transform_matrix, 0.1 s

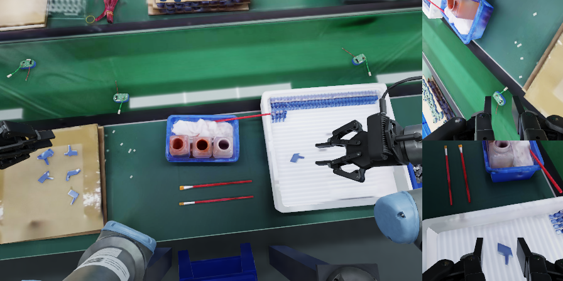R 350 -214 152, 8 64 -76, 99 -13 0, 38. L 382 426 197, 40 -60 -70, -42 56 -72, 24. Camera 213 61 756, 28 -1 -96, -1 -100 1
right matrix: 0.096 0.992 0.083 0.350 0.759 -0.127 0.639 -0.214 0.644 0.001 -0.765 0.152; gripper: 0.038
left matrix: -0.816 -0.419 0.399 0.382 -0.578 0.556 -0.598 0.426 0.029 -0.718 -0.695 0.197; gripper: 0.024

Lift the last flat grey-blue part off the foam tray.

right matrix: 0.096 0.993 0.071 0.350 0.772 -0.120 0.624 -0.213 0.628 -0.005 -0.778 0.147
left matrix: -0.816 -0.420 0.398 0.382 -0.578 0.557 -0.596 0.426 0.028 -0.716 -0.697 0.198
